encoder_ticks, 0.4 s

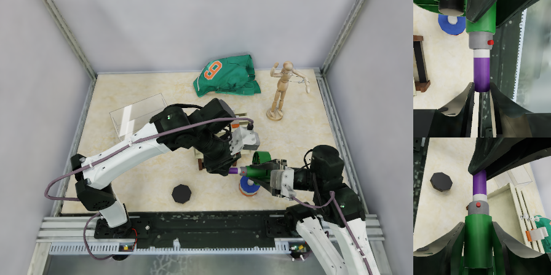R joints 16 23 44 -44 -62 -54, 103 -136 277, 18 97 -19, 85 -6 53, 32. L joints -66 98 113 -72 20 11, 111 -61 286, -11 -61 -78, -98 -6 18, 17. Camera -165 -23 952, 50 2 -87, 0 -100 -3
2226,2305,2549,1543,1348,1436,32,1297,3160,3333,1233,2275,2173,17

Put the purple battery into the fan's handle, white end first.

2226,2305,2549,1541,1349,1436,0,1293,3167,3334,1232,2267,2170,0
